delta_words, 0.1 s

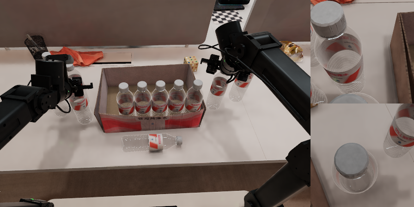R 246 468 534, 20 77 61, 95 1 -33, 54. L -277 502 496, -10 58 81, 99 1 11, 32. Camera 714, 1 77 64, 100 -1 0

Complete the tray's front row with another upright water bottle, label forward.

R near 1 tipaway 0 open 1 L left 1 up 23 away 6 tipaway 4 ccw 1 close 32
